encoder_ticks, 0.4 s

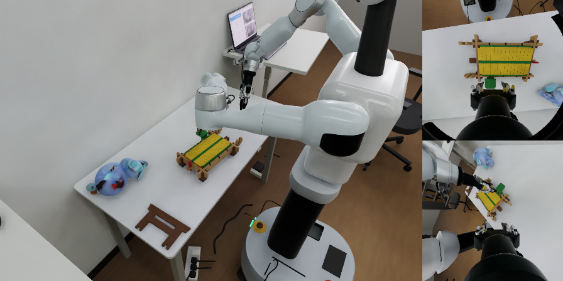R joints 55 60 -139 75 114 -24 -60, 467 -203 192, -19 61 -77, 55 -59 -60, 57. L joints -23 -78 75 -71 29 -31 58, 582 -20 124, 24 -3 -97, 15 99 0, 67. Camera -2 800 962, 41 -62 -67, -84 -55 0
2668,2729,462,2903,3341,1773,1367,57,1782,1163,2905,1237,2379,1695,2712,67

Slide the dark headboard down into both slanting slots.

2800,2657,418,3077,3449,1782,1520,58,1767,1271,2912,1160,2367,1669,2708,83
